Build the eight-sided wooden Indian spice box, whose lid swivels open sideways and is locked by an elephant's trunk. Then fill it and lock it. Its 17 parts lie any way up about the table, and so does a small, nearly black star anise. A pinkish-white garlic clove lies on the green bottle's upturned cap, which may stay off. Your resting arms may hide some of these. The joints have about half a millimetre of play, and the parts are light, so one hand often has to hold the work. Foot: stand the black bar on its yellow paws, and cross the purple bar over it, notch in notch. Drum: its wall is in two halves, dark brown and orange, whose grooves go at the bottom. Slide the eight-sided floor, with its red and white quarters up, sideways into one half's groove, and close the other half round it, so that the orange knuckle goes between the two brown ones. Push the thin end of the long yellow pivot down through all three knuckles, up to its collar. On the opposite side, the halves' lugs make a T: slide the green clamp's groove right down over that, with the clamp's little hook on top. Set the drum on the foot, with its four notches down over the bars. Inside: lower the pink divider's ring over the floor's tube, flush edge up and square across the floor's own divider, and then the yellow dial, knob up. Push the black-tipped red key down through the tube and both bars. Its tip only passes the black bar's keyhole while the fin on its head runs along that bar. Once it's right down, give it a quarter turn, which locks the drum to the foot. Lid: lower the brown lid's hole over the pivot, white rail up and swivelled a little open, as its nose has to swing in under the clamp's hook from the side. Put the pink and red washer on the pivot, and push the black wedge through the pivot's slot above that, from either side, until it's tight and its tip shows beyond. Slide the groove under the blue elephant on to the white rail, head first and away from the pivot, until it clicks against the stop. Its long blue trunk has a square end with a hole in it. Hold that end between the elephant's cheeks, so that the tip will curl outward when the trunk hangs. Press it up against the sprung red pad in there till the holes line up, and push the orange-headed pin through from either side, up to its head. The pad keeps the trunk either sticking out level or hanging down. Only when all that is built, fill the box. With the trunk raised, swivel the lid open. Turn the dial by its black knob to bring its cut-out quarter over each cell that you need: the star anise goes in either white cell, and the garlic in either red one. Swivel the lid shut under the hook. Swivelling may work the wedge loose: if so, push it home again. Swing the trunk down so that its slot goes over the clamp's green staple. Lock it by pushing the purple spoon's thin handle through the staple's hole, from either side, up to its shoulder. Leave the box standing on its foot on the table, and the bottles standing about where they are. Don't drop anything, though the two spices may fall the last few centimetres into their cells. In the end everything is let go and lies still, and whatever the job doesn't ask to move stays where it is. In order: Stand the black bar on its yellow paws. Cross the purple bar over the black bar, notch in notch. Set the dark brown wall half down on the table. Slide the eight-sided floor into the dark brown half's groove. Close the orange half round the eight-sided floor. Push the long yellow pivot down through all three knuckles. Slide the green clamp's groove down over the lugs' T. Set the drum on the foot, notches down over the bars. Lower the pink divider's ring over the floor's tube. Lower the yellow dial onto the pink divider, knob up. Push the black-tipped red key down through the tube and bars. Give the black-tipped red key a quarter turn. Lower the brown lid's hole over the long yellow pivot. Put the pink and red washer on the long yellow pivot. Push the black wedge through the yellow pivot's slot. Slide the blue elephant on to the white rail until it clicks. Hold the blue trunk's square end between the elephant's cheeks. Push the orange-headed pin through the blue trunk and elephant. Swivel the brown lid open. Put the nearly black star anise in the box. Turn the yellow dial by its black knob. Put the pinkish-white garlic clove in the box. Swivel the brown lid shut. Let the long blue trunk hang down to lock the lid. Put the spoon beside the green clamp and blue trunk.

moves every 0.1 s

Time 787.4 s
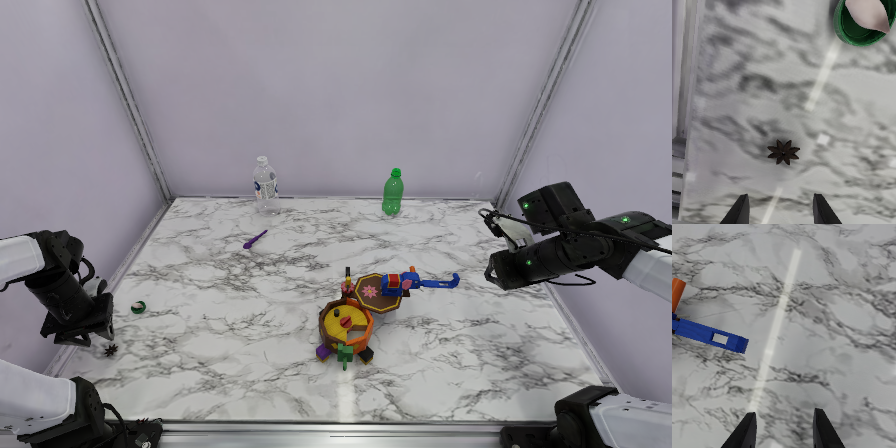C540 R579622359486585551596499528029 L381654339498600501594501534040

hold
hold
L500509500500502499500
L500516501501503498500
L500521502501504498500
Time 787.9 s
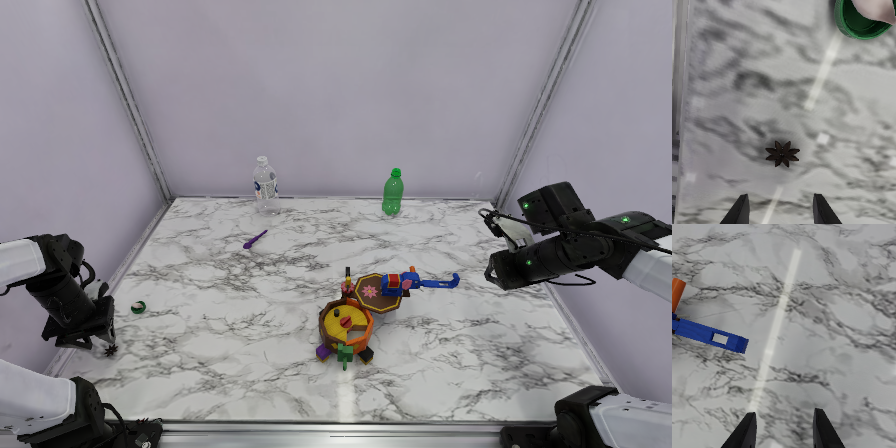C540 R579622359486585551596499528029 L382656338499600501595500533040

L499519504502504498500
L499516506502504499500
L499513506502503500500
L500512506
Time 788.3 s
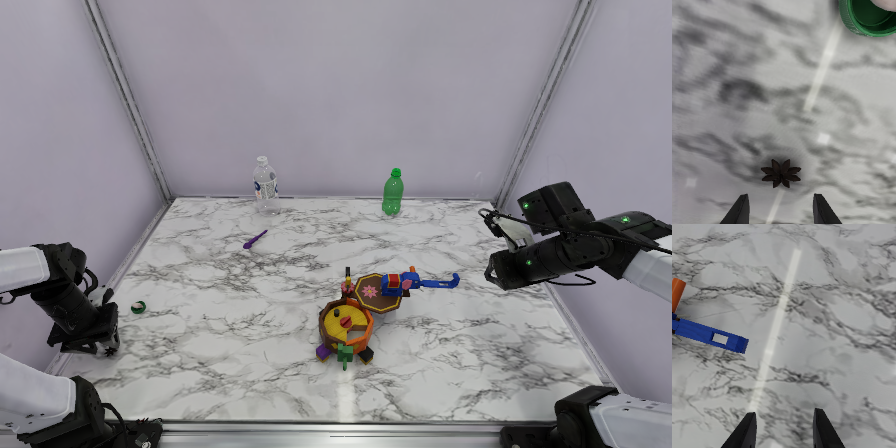C540 R579622359486585551596499528029 L382661338501600502595499530040

L500512505
L500512504
L501512503
L501509503
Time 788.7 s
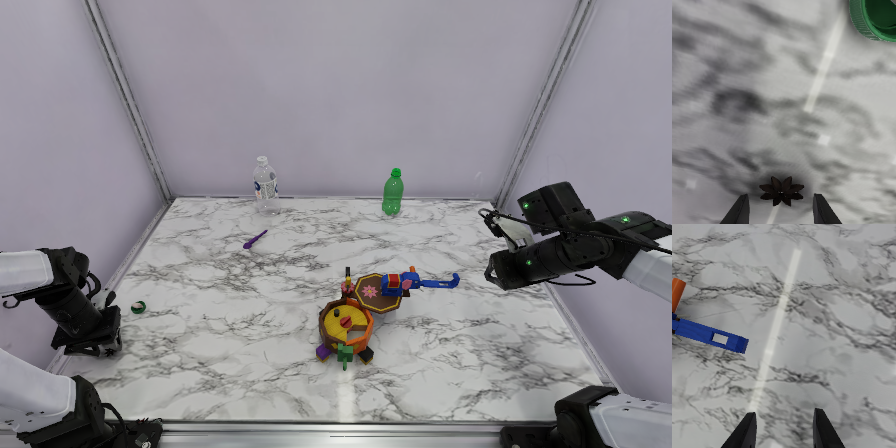C540 R579622359486585551596499528029 L381664339500600502595499530040

L501506503
L501504503
L501503502
L502503501
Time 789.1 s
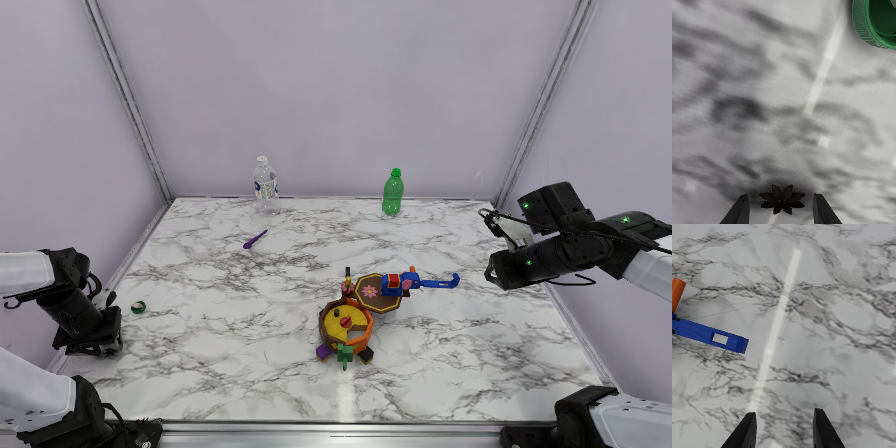C540 R579622359486585551596499528029 L381665339500600503595499530040

L502503500
L502501500
L501501500
hold
L501500500500500500495
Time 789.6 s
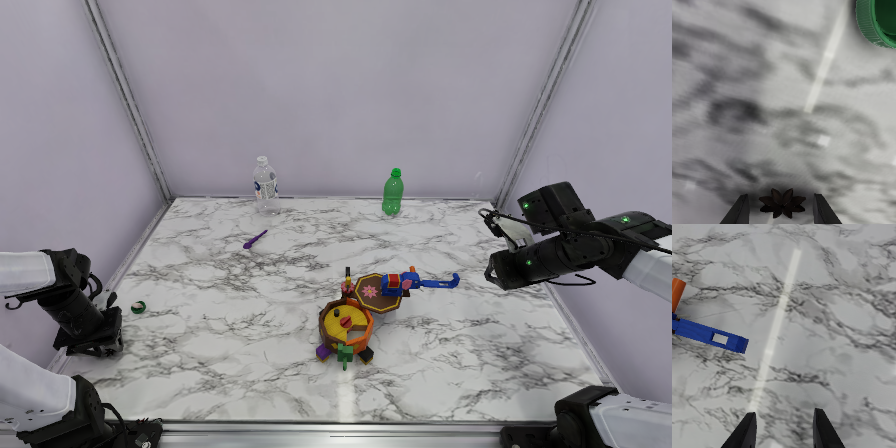C540 R579622359486585551596499528029 L381665339500600503595499530040

L501500500500500500495
L501500500500500500494
L500500500500500500494
L500500500500500500494
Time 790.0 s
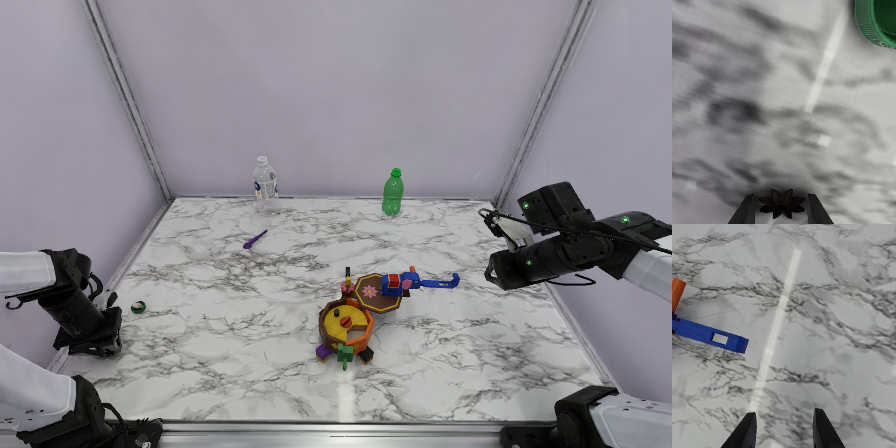C540 R579622359486585551596499528029 L381665339500600503595499530032

L500500500500500500494
L500500500500500500494
L500500500500500500494
L500500500500500500494
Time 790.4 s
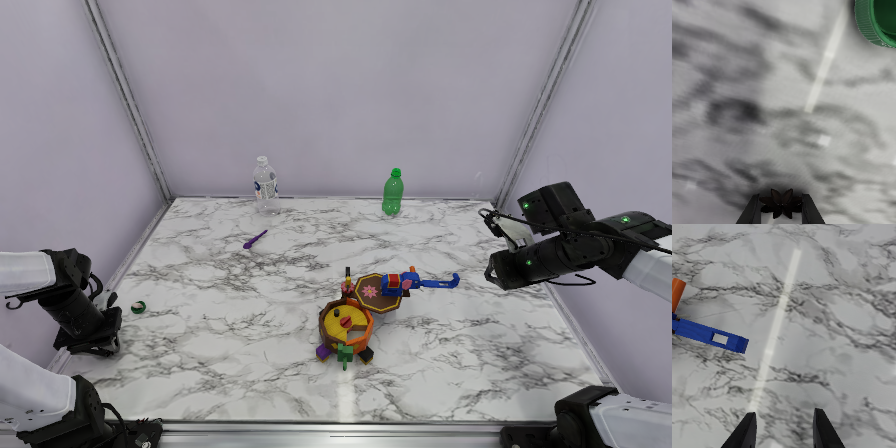C540 R579622359486585551596499528029 L381665339500600503595499530026

L500500500500500500494
L500500500500500500495
L500500500500500500495
L500500500500500500507
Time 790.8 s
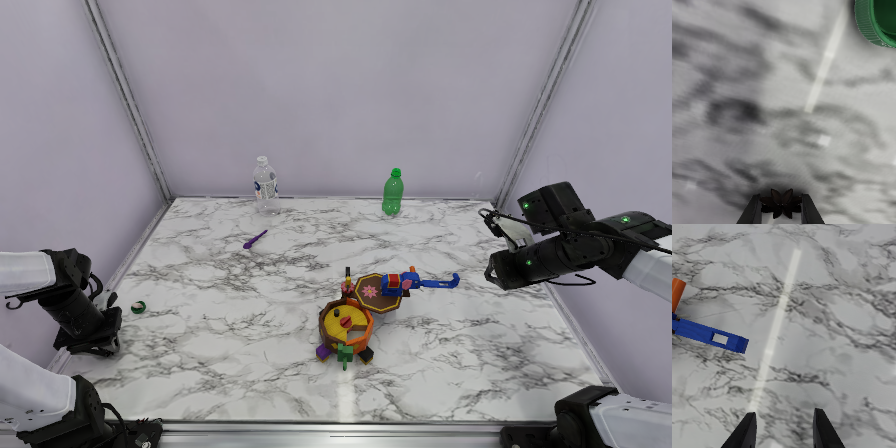C540 R579622359486585551596499528029 L381665339500600503595499530025

hold
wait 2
L502486505
L505471510500499499500
L510466523501497499500
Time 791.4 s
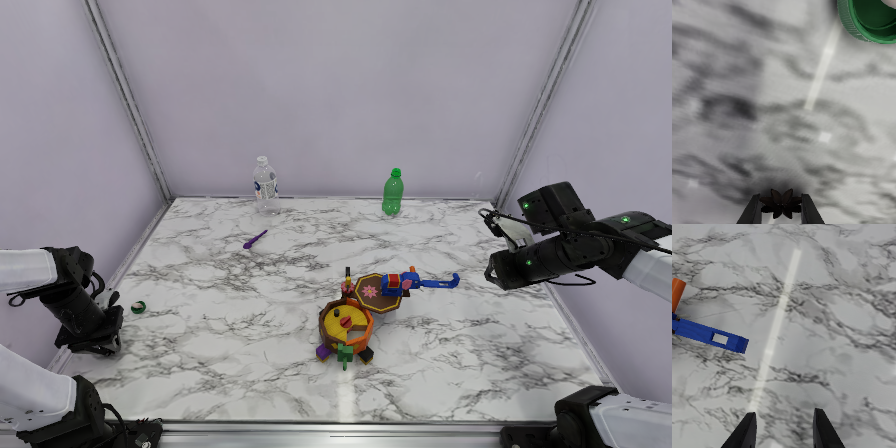C540 R579622359486585551596499528029 L383663340501600502596499528025

L513463535503494500500
L518469538502492500500
L513480524500492499500
L515484523499490499500
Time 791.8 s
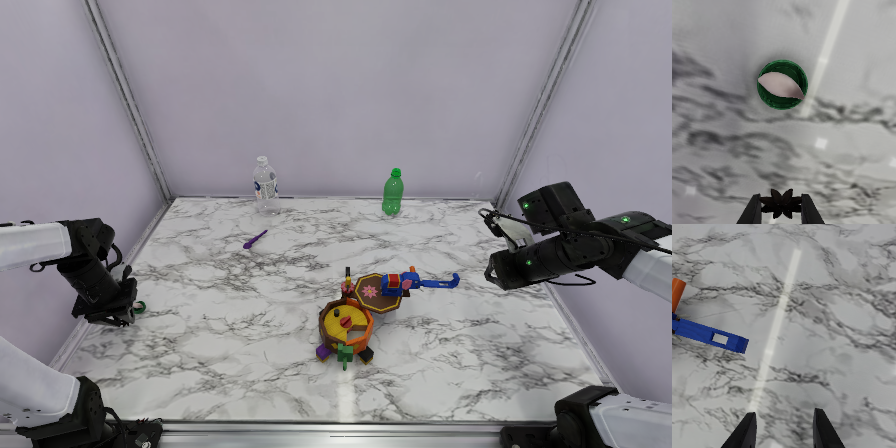C540 R579622359486585551596499528029 L388656351501600504596498529025

L518483524500490499500
L523479533501490499500
L517482527502492500500
L518482525502491499500
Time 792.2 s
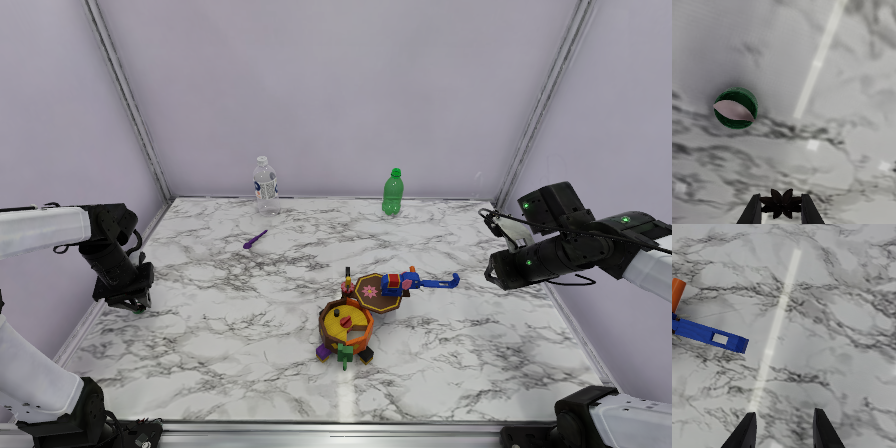C540 R579622359486585551596499528029 L395652359502600505594497533025

L522483523501490499500
L528480529501490499500
L522484524501492499500
L523484521501491499500
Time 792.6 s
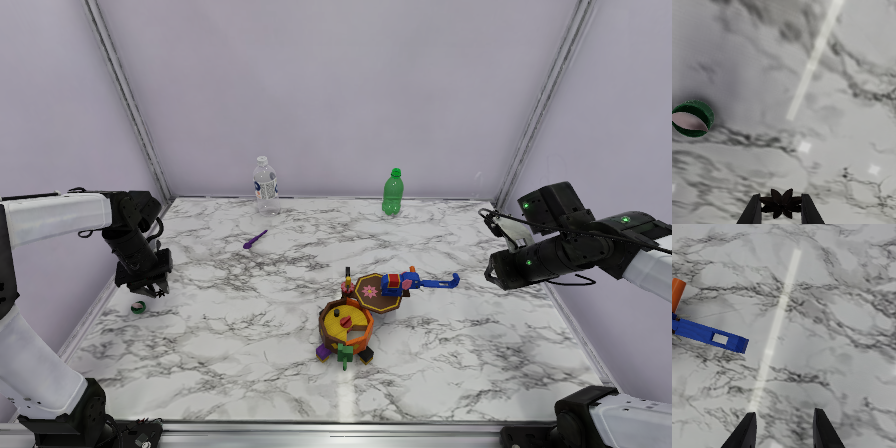C540 R579622359486585551596499528029 L403649366503600506593495537025

L526485518500491499500
L533482523501491499500
L526484519502493499500
L526485516501491499500
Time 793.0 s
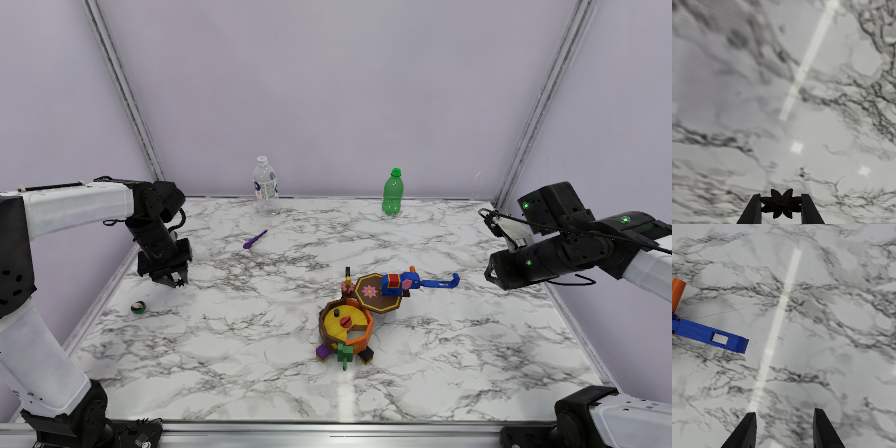C540 R579622359486585551596499528029 L413647371504600506591494540025

L528485514501491499500
L535484518501490499500
L528486515501493499500
L528487512501492499500
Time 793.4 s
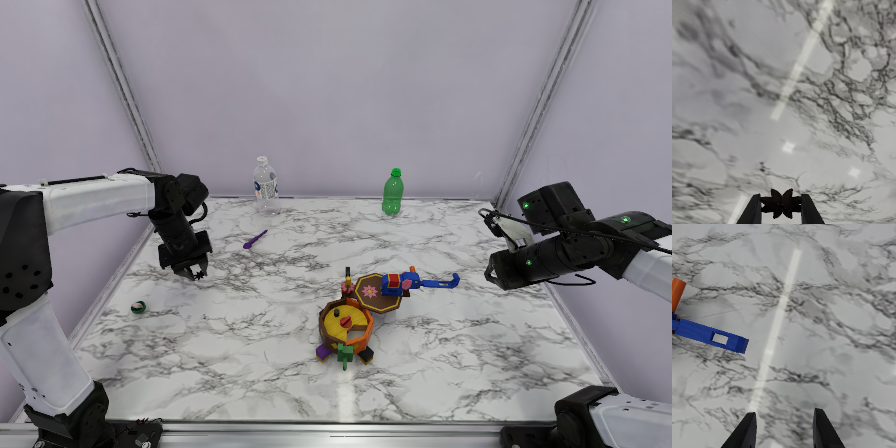C540 R579622359486585551596499528029 L423644375505600507590492544025

L530487510500491499500
L537485512500491498500
L529487510501493499500
L529488507501492499500
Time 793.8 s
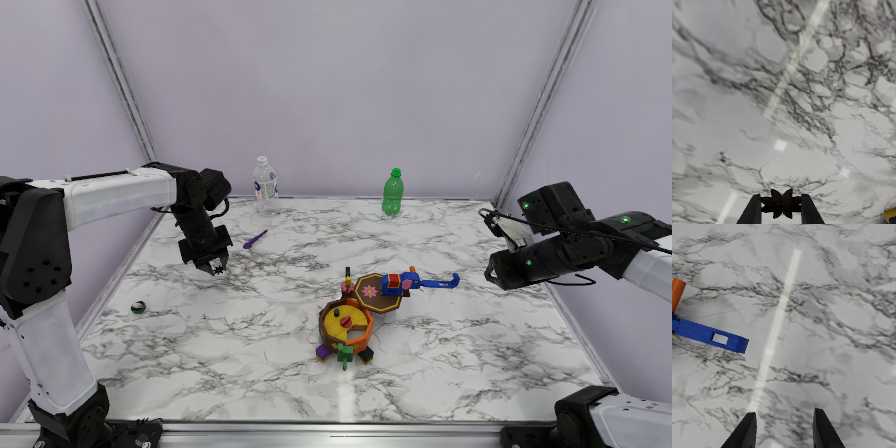C540 R579622359486585551596499528029 L434643377507600506588491547025

L530488505500491499500
L539486507500491498500
L530488506501493499500
L531489502500493499500
